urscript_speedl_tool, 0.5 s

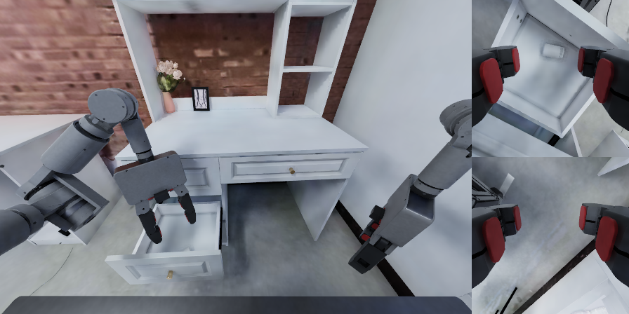R 427 557 256, -2 100 1, 74 1 67, 106. L -234 542 335, 11 98 -14, -85 2 -53, 106. Base. Camera 317, 0 56 83, 100 1 0

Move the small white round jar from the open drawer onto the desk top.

speedl(in_tool([0.000, 0.000, 0.000, 0.00, 0.00, 0.00]), a=5) # right
rq_move(0) # right
speedl(in_tool([-0.003, 0.017, 0.153, -0.11, -0.02, 0.51]), a=5) # left
rq_move(0) # left
set_base([0.000, 0.000, 0.000])
